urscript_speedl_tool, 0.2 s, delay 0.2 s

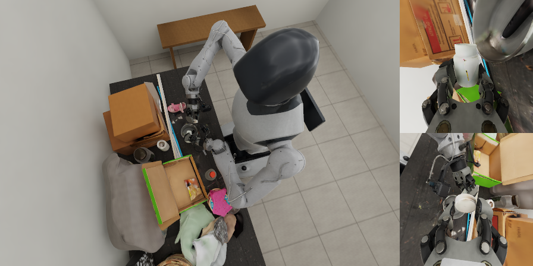R -43 946 371, 4 57 -82, -75 -52 -40, 47. L -92 1062 286, -85 39 34, 35 92 -18, 47. Camera 1170, 0 96 29, 100 0 0

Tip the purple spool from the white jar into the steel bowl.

speedl(in_tool([0.000, 0.000, 0.000, 0.01, 0.02, 0.00]), a=5) # right
rq_move(248) # right
speedl(in_tool([0.009, -0.030, 0.006, -0.01, -0.17, 1.02]), a=5) # left
rq_move(247) # left
